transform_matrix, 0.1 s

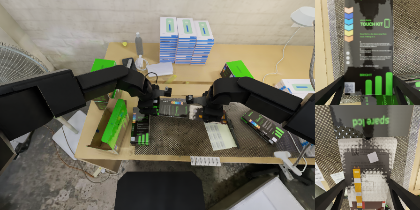R 483 -192 107, 1 0 -100, 99 -17 0, 71. L 518 24 107, -4 -43 -90, -99 12 -1, 77. Base. Camera 217 23 647, 50 -1 -87, 0 -100 1
right matrix: 0.165 0.986 0.006 0.483 0.986 -0.165 0.005 -0.192 0.006 0.005 -1.000 0.107; gripper: 0.071
left matrix: -0.117 -0.992 -0.043 0.518 -0.896 0.124 -0.426 0.024 0.428 -0.011 -0.904 0.107; gripper: 0.077
base: 0.000 0.000 0.000

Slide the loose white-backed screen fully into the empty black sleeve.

right matrix: 0.170 0.985 0.009 0.484 0.985 -0.170 0.007 -0.192 0.008 0.007 -1.000 0.109; gripper: 0.050
left matrix: -0.145 -0.987 -0.063 0.521 -0.895 0.158 -0.416 0.029 0.421 -0.004 -0.907 0.105; gripper: 0.060
